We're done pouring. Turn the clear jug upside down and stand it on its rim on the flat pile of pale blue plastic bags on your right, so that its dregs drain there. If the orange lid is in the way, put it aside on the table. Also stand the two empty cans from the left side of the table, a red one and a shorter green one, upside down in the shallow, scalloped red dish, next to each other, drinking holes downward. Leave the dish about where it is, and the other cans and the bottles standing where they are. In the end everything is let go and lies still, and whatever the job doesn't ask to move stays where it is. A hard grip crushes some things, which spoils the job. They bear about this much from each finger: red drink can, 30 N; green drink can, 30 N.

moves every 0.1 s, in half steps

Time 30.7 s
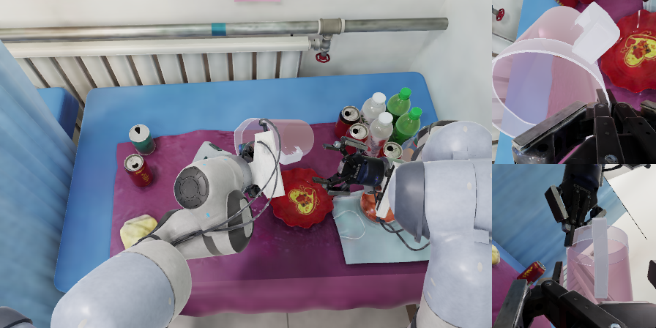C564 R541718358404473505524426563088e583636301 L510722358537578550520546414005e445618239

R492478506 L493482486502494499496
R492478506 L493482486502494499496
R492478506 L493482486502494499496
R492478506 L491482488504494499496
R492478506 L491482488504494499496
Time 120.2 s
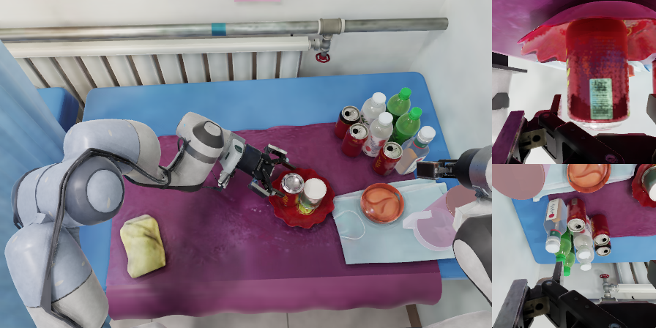C564 R601686339498587549400500497088e621652190 L531759363586538465538500593088e423656312

L411398522
L418384516
L430378508
L447386500499500506500
L458398494499500506500
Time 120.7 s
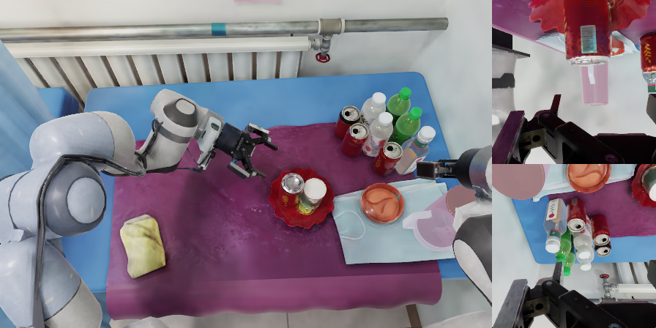C564 R601686339498587549400500497088e621652190 L519741369586537465538498592088e419647304

L467418490497498505500
L474434490495498505500
L480456487495498503500
L487470487495498503500
L491480486495498503500
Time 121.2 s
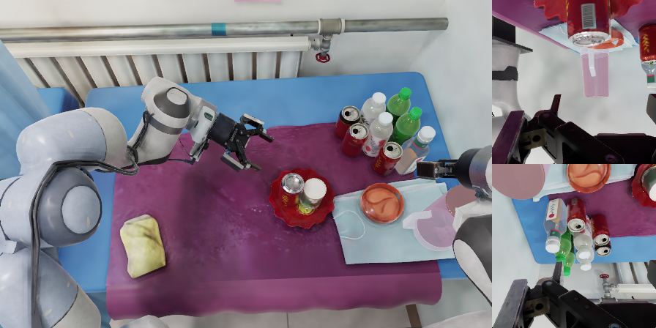C564 R601686339498587549400500497088e621652190 L515733370585539465539498592088e420642300

L493482486493498503500
L493482486494498501500
L493484486496498501500
L493484488
L493484488
L493484488
L493484488
L493484488
L493486488
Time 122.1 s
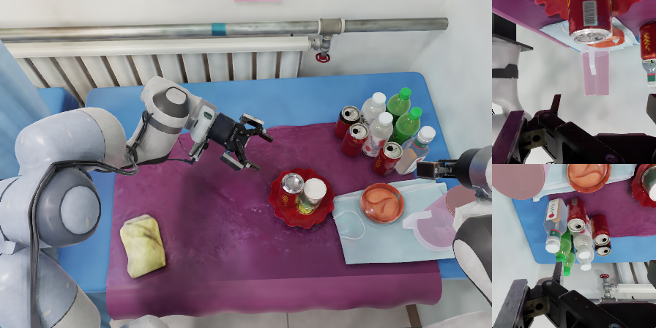C564 R601686339498587549400500497088e621652190 L515732370585538465539499592088e420642299

L494490488
L496494489
L500498490
L503500495
hold
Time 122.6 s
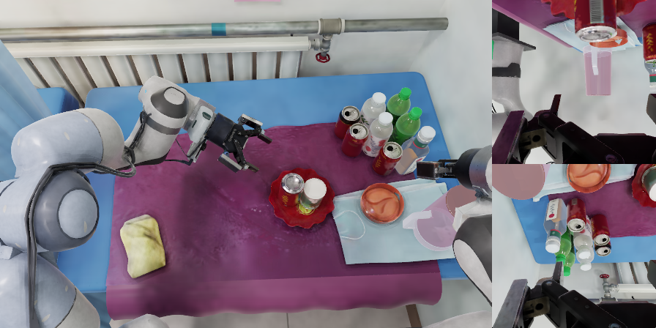C564 R601686339498587549400500497088e621652190 L514731368585539464539500592088e420640298

hold
L503500503
L503498503
L503498503
L503498503
L503498503
L503498503
L503500503
hold
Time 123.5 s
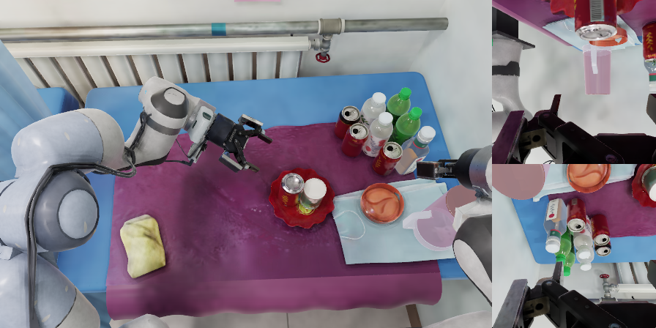C564 R602686339498587549400500497088e621652190 L515730368585539465538500592088e420640298

hold
hold
hold
hold
hold
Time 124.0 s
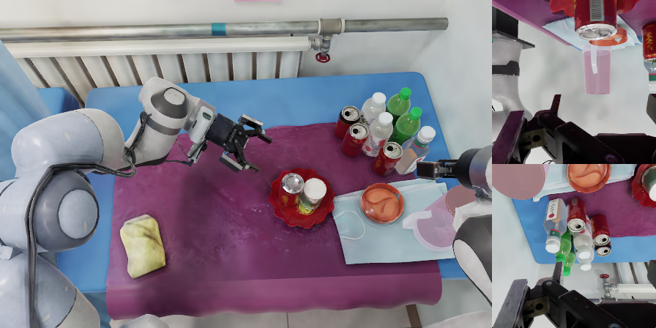C564 R602686339498587549400500497088e621652190 L515730368585538465538500592088e420640298

hold
hold
hold
hold
hold
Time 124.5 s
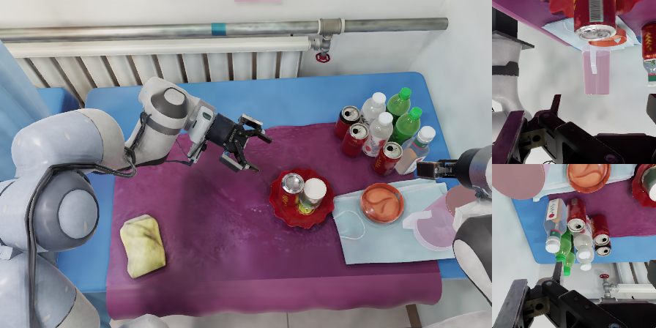C564 R602686339498587549400500497088e621652190 L515730368585539465538500593088e420640298

hold
hold
hold
hold
hold
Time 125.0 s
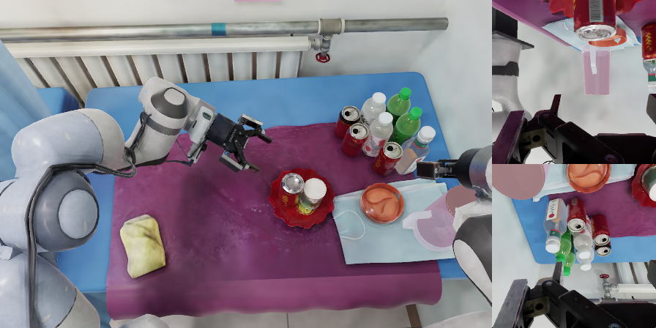C564 R602686339498587549400500497088e621652190 L515730368585539465538500593088e420640298

done
